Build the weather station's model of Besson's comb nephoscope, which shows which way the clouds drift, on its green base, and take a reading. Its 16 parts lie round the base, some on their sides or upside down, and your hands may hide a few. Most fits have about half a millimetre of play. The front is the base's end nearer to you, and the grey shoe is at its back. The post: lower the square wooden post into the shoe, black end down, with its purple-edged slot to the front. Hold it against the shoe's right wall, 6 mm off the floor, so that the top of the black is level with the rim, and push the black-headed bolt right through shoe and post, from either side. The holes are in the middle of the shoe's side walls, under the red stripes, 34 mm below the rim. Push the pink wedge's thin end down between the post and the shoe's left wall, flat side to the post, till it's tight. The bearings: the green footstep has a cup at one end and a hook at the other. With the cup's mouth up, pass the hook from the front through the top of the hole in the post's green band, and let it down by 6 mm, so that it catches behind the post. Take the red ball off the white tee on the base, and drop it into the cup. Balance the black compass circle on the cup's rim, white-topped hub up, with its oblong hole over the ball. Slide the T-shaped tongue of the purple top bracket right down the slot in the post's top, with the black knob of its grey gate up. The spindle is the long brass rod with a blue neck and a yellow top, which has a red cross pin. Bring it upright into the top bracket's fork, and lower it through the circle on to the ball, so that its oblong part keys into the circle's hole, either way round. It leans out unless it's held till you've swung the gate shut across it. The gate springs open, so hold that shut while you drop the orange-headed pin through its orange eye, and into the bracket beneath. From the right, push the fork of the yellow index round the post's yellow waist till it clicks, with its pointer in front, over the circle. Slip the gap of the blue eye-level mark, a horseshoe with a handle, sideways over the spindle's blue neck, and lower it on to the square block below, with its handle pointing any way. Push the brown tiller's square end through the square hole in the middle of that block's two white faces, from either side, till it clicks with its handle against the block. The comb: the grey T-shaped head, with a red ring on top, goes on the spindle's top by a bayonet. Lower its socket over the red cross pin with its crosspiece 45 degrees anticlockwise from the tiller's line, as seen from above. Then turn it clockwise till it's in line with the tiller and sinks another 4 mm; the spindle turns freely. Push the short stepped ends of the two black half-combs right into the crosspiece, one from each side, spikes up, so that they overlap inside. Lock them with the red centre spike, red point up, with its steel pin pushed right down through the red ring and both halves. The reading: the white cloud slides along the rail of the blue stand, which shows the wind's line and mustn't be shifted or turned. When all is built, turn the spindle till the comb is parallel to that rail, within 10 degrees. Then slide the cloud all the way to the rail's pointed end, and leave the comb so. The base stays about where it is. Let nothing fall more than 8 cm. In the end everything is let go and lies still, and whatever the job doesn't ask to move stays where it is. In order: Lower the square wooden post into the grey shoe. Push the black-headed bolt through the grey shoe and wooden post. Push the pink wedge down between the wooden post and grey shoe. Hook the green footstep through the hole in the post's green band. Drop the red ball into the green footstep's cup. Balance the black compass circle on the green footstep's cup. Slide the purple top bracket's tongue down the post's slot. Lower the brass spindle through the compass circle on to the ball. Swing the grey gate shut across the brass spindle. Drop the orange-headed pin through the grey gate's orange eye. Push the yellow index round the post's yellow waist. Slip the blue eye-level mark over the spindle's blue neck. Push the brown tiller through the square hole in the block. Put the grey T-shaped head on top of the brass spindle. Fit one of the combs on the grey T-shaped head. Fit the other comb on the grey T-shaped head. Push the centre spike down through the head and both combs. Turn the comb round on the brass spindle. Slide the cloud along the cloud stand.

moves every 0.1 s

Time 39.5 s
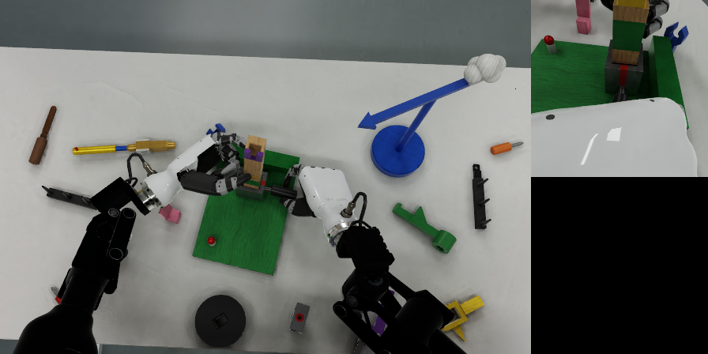C572 R510731317419558514514495599017e579691231 L497704319590462479525506597026e434684246

R494499498 L503498497
R496499498503499499490 L502499498500501499490
R498498498507499497490 L502500498499500498490
R500498498508499497490 L501501499
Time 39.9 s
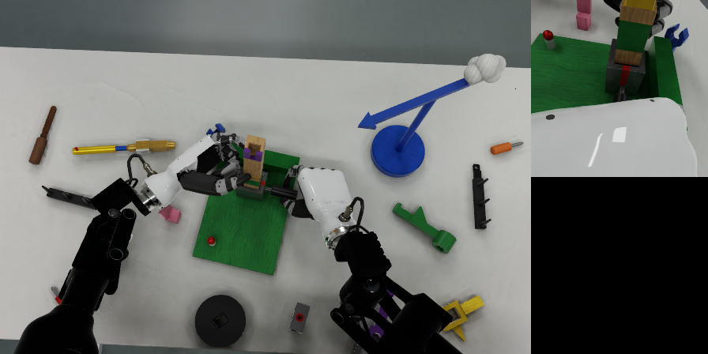C572 R510731317422560518513488598017e579692230 L497704319590460480525507597026e434684246

R501498499508500497490 L500502500499500498490
R502498499508500496490 L499502501
R504498500508500496490 L499503501499499498490
R502498500505500498490 L499503501
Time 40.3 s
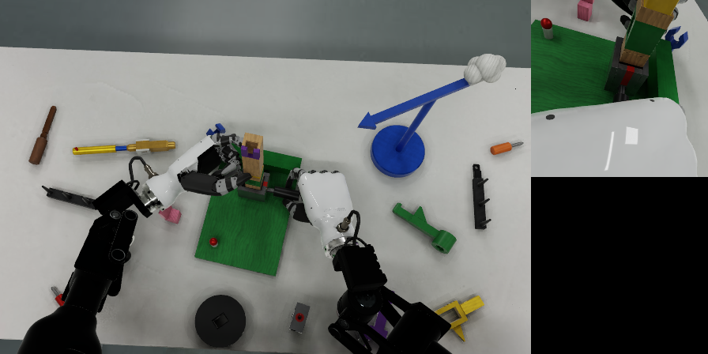C572 R511730316426562524512477597017e580692229 L497704320589458482524508597026e435684246

L499503500
L499502500
L499502500
L499502500
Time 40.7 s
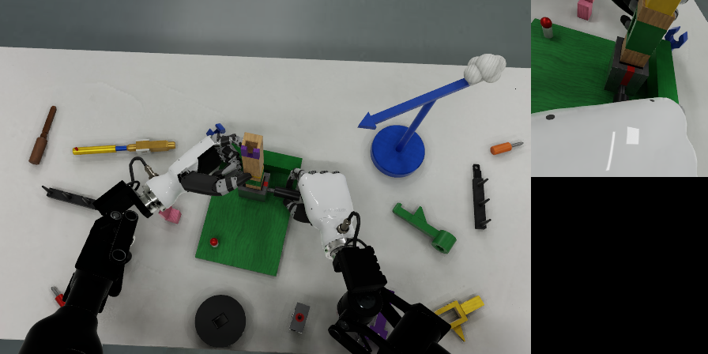C572 R511730316426562524512476596017e580692229 L497704320589457482524508597026e435684246

L499502500
L499502500
L499502500
L499502500
L499502500
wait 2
R497499501
R494500502
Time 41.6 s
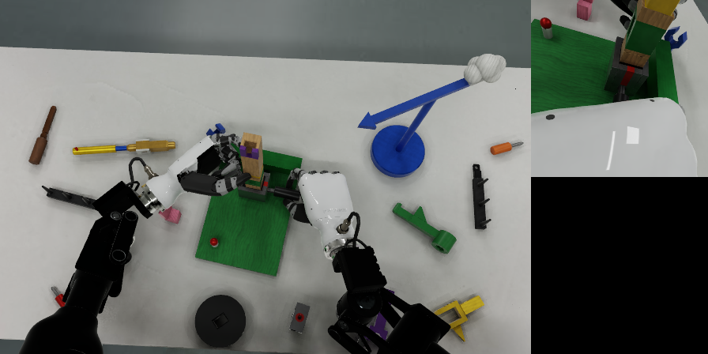C572 R511730317426562525512476596017e580692229 L496704320589457482523508597026e435684246

R491500502
R490500502
R491500501
R492499501
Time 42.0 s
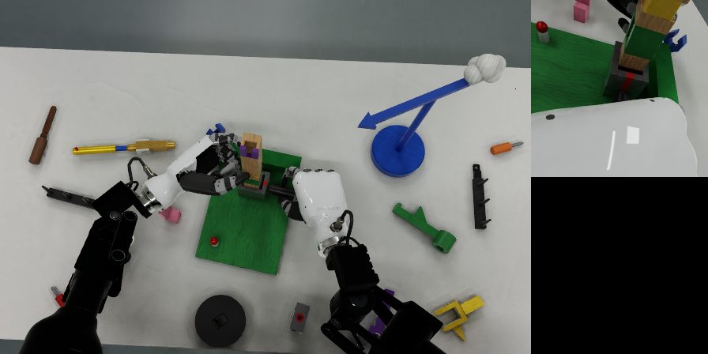C572 R509730317426562525513476596017e578693229 L496704320589457483523508597026e435684246

R492500500e492504497
R492500500e492504497
R494500499
R496500499
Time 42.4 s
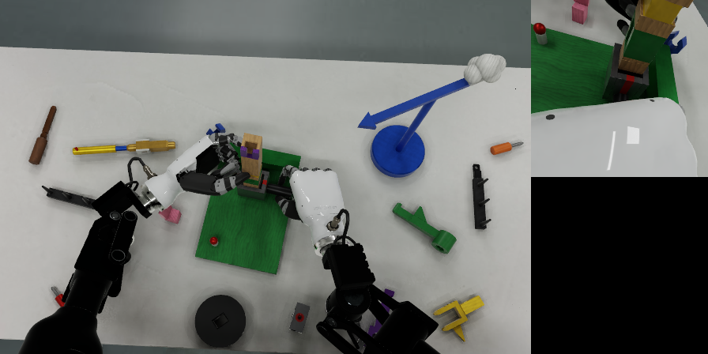C572 R508730318426562525513476596017e576694229 L496704320589457483523508597026e435684246

R496500499
R496500499
R496500499
R496500499
R496500499
R496500499
R496500499
R496500499
R496500499
R496500499
R496500499
R496500499500499501523 L501501500500500500520
R496500499500499501523 L501501500500500500520
R496500499500499501511 L501501500500500500514
R497503497 L498504501
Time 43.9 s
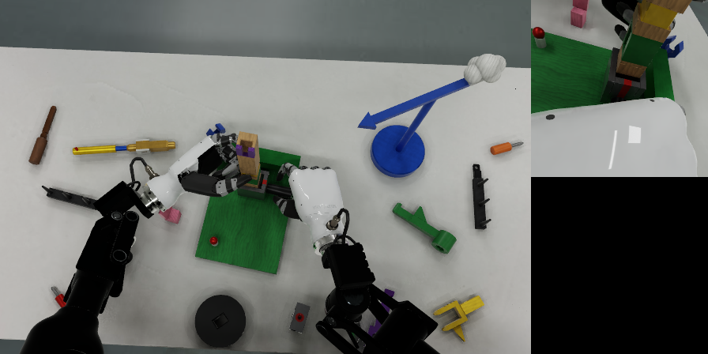C572 R507729318425561526513475596026e576694229 L497703319588456482524507597032e435684246

R498503497 L498504501
R499502498 L499503501
R499501499 L499503501
L500503501
